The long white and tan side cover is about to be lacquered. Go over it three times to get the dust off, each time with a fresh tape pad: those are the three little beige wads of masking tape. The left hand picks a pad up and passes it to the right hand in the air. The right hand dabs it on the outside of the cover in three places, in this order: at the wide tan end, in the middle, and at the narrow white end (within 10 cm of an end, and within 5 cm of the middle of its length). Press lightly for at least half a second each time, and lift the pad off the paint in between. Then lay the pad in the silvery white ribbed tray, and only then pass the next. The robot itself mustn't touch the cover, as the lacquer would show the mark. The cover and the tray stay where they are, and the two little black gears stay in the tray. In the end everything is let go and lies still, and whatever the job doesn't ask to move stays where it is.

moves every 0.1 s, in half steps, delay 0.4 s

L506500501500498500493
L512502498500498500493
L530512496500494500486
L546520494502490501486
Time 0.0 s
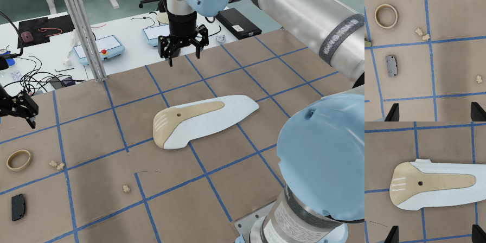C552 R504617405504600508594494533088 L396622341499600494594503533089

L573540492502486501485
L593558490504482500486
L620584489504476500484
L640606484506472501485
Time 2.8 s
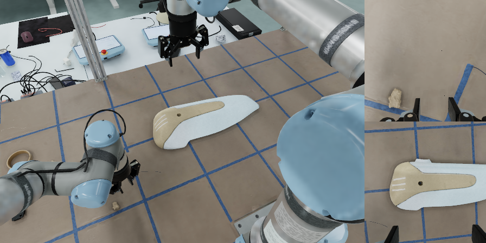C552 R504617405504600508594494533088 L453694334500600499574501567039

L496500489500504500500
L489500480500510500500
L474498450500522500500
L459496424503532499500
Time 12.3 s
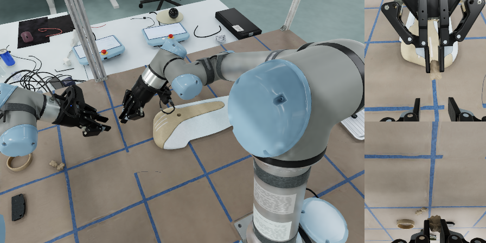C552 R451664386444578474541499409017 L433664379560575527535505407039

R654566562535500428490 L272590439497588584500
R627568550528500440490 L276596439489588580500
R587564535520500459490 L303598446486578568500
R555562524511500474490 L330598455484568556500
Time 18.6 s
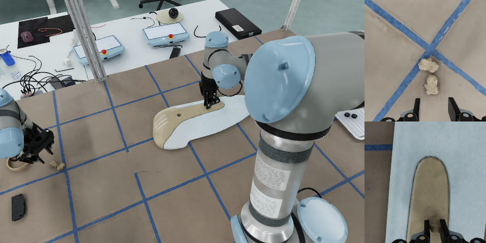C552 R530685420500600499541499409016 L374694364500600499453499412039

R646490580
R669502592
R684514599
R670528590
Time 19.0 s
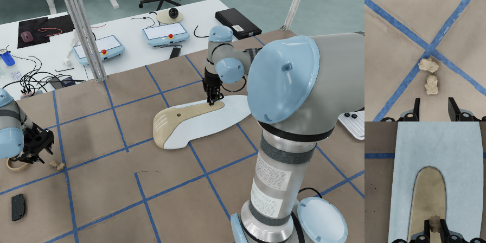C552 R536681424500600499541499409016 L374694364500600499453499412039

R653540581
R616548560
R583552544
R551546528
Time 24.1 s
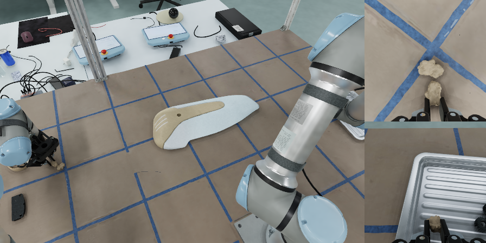C552 R684698438560575527541500409016 L374705364500600500453500412016

R504504502501500498517
R504500502501500498517
R504500502501500498517
R504498502500500500509
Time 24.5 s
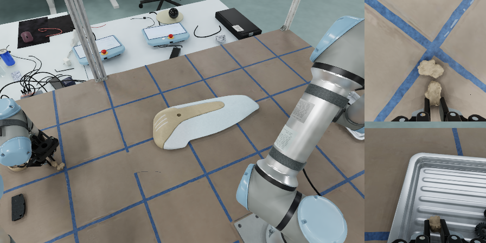C552 R686700438561575527541500409016 L374705364500600500453500412016

hold
hold
hold
R501496498 L501488498
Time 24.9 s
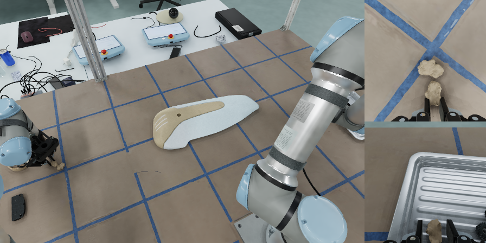C552 R686701438561574527541500409033 L374705364500600500453500412016

R501490498 L501478498
R496478498 L501442498
R494464499 L500410500
R470448494498500504500 L517362507501496498490
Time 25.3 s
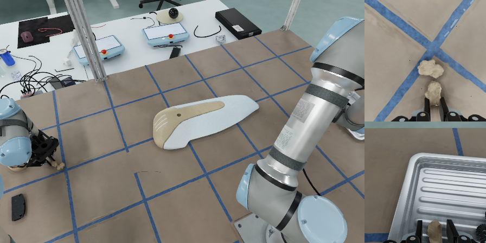C552 R687701438561575527541500409033 L374705364500600500453500412016

R448436489497500507500 L535328511502494494490
R405426479494500515500 L574320521506482485490
R367420469491500522500 L607322529510472476490
R327416461488500528505 L651354539513452460490
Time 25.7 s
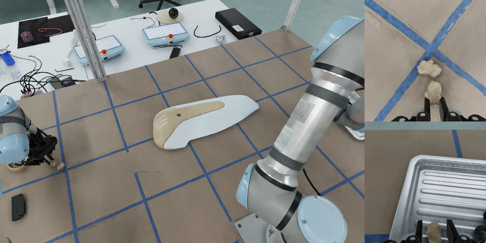C552 R686698438561575527541500409033 L374698364500600499453499412016

R298414454486500533505 L684384548514438447490
R278414448484500537505 L709420555511424433490
R268414446483500539505 L725448560507414423490
R263414444483500539500 L731466560502412414490
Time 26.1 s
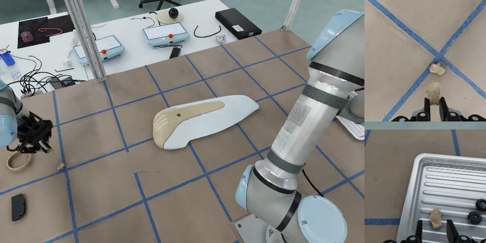C552 R675689436556579525541500409033 L383678366507600502460505408016

R259412442483500540500 L732478558496412409490
R257412442481500540500 L712482554491422414490
R258412440481500540500 L691488547487432418490
R257418442481500540500 L650490536486450435490
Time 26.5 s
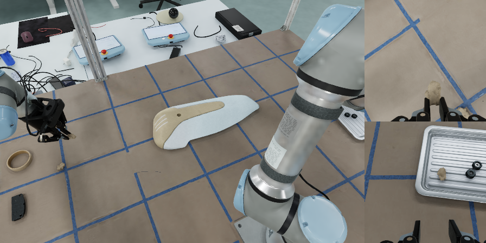C552 R649679430543588519541500409039 L408670373532594514495516401016

R259422442482500538500 L614492527489464450490
R259436442483500539500 L575494517493478466490
R259448442483500539500 L546496509495488481490
R259464442483500540500 L524498504496494489490
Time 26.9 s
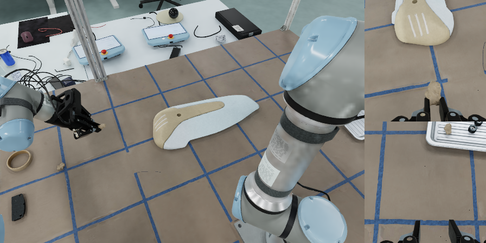C552 R620669424527595512541500409039 L433668380556579525531508405016

R259476442483500540500 L513498501498496495490
R259486442481500540500 L506498501
R259492442481500540500 L504498502
R259494442481500540500
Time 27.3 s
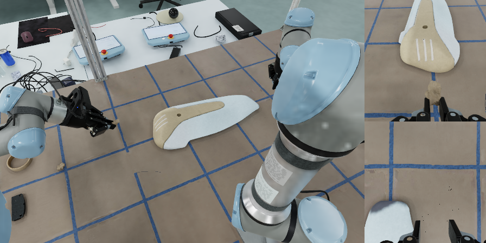C552 R591661417511599505541500409039 L442668382564571529540501408016

R259496442482500538500
R259496442482500538500
R259498442481500540500
R259498442481500540500
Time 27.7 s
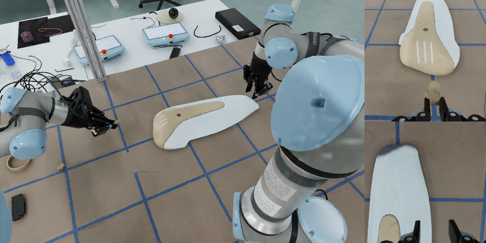C552 R562660411494600498541500409039 L442667382564571529541500409016

R259500442481500540500
R259500442481500540500
R261500443481500540500
R261498443483500540500
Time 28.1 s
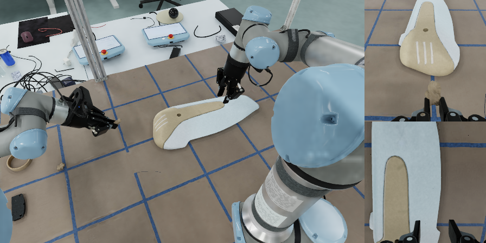C552 R534659405478597490541500409039 L442667382565571529541500409016

R261498443483500540500
R261498443483500540500
R261498443481500540500
R269498444482500538500
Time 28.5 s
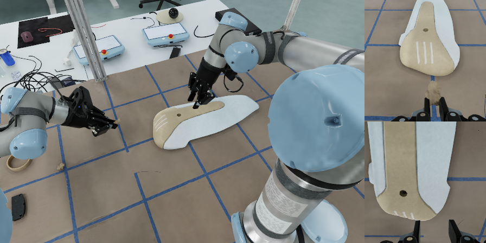C552 R505659398462591483541500409039 L442667382564571529541500409016

R279498447482500536500
R309498453485500530500
R339498459488500528500
R383500469491500520500
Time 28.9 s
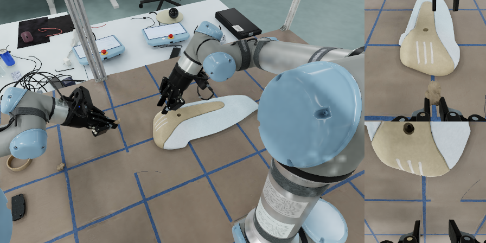C552 R476659392448582477541500409039 L442667382564571529541500409016

R420500479494500513500
R452500486497500507500
R473500493
R486500496
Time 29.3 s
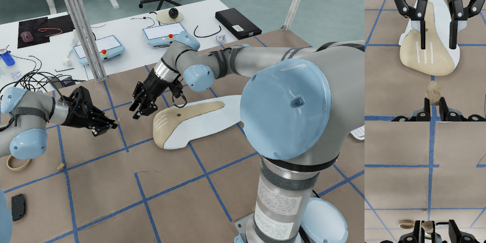C552 R454659387438573472541500409039 L442667382564571529541500409016

R493502497
R496502498
R497502497
hold
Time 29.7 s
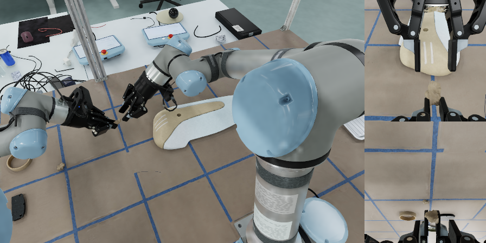C552 R449659385436571471540500409039 L442667382564571529541500409016

hold
hold
hold
hold
hold
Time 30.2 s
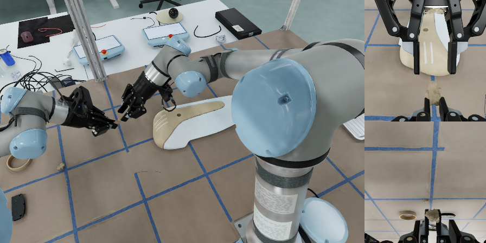C552 R448659385435571471541500409039 L442667382564571529541500409016

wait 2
R497502501
R494506499
R483514495
R475522492
R473524491
R473524491
R480520491
R485516494
R491512496
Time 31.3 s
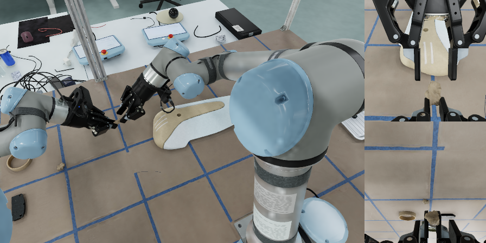C552 R446661384435571471541500409039 L442667382564571529541500409016

R494508498
R496504498500500500461
R498502499500500500461
R500500500500500500461
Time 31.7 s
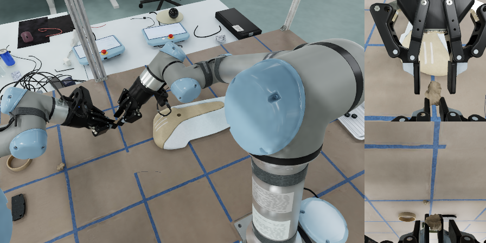C552 R444663383435571471541500409039 L442667382564571529541500409016

hold
R500500500500500500479
R500500500500500500483
R500500500500500500483
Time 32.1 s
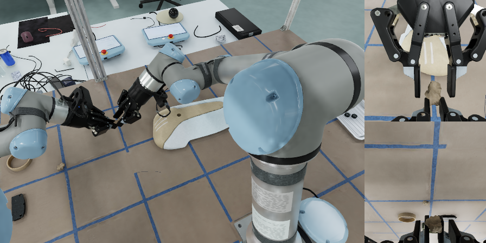C552 R443664383435571471541500409021 L442667382564571529541500409016

R500500500500500500483 L500500500500500500524
L500500500500500500524
R507494503 L491492496500500500524
R515488506501500498490 L483484493500500500524
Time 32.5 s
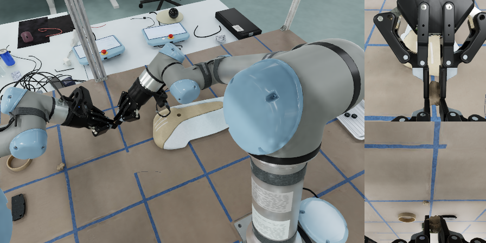C552 R443664383435571471541500409016 L442667382564571529541500409016

R537488516505500489490 L459476480496498505514
R555488524509500480490 L438468471491496511500
R589500536518500462490 L404484459480490522500
R617512546525500447490 L381500449471484533500
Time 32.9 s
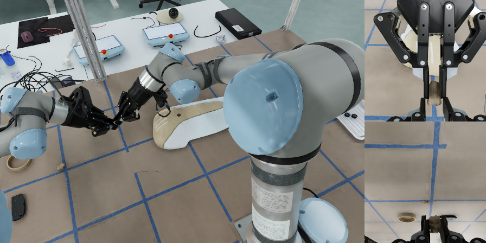C552 R444664383436571471541500409016 L442667382564571529541500409040

R655530560533500429490 L345528436461476546500
R681544571539500414490 L317550424453470558500
R686556573540500413490 L297570415452464566500
R682564572540500413490 L282584409450460572500
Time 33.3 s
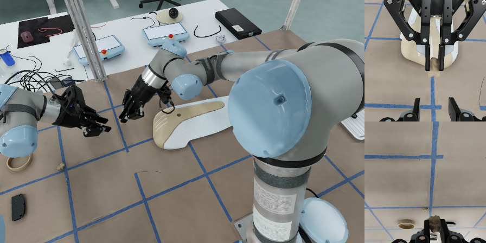C552 R451664386443578474541499409016 L434665378560576526543497410039

R655566560533500427490 L292592413455460570500
R627568550528500440490 L303598416460462568500
R588566533519500460490 L338600431467468556500
R556564522511500474490 L370598444476474546500
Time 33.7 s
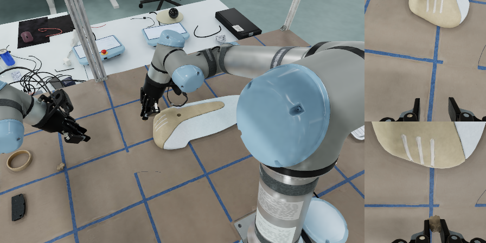C552 R472670394474596488541499409016 L412672369536592516556493417039

R529552513506500485490 L412588462484482532500
R515544506503500493490 L446576474489490519500
R507532503 L471558486495494511500
R504526502 L486542492498496506500
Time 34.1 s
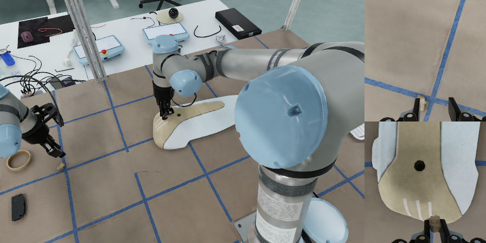C552 R486678399497600498540500409016 L389684360509600504569497428039

R502518501 L493526497
R502512501 L496516498
R500508500 L498508499
R500506500 L500504500
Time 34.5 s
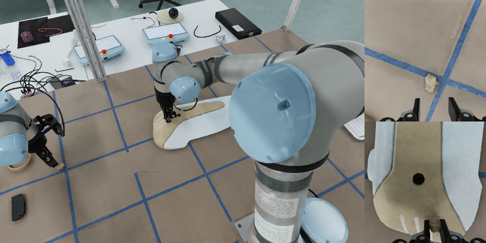C552 R488683400500600499540500409016 L383692357501600500572500431039

R501506498
R503504499
R503504499
R503504499
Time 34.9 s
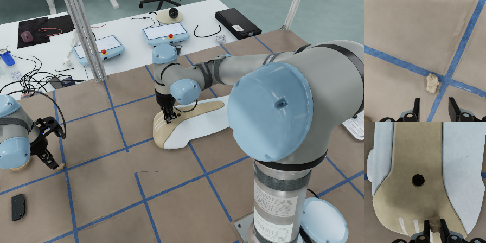C552 R488684400500600500540500409016 L383694357500600500573500431039

R503504499
R503504499
R503504499
R503504499
R503504499
R503504499
R503504499
R503492499
R503482499
R510468502
R518458508
R546460524
R573470538
R616480559
R649490575
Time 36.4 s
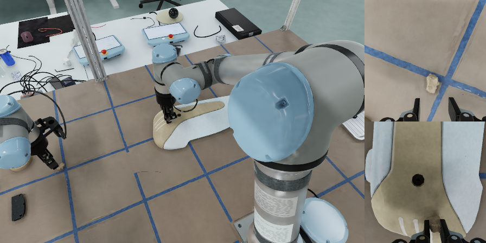C552 R489683400500600499541499409016 L383694357500600500573500431039

R672494585
R686498593
R672504585
R655512575
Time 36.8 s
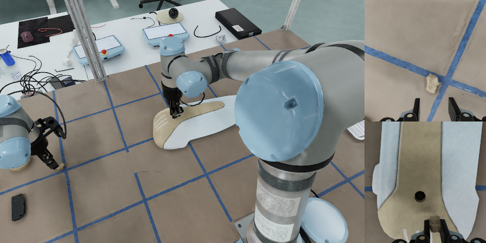C552 R498679405500600499541499409016 L383694357500600500573500431039

R617522557
R583530540
R553534525
R529534514
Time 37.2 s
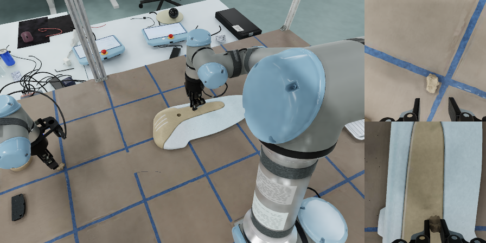C552 R520680416500600499541499409016 L383694357500600500573500431039

R516528509
R507524505
R503518503
R502512501
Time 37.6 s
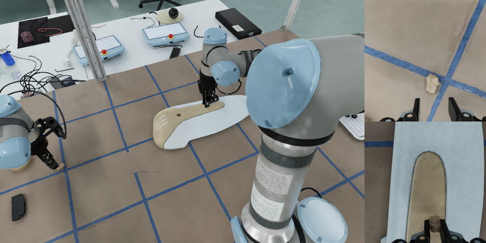C552 R529683420500600500541500409016 L383694357500600500573500431039

R502508501
R502506501
R502504501
R502504501
